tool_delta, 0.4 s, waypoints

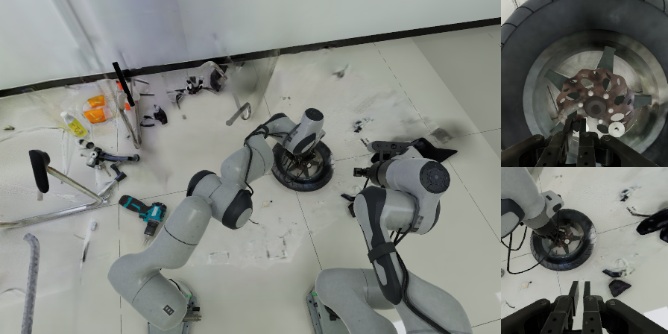R 398 861 457, -1 87 49, 100 3 -3, 10. L 249 1192 683, 1 100 0, 100 -1 -8, 13. Camera 1256, 2 88 48, 100 -2 0

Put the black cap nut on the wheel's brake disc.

R500500500500500500499 L499500500501499500487
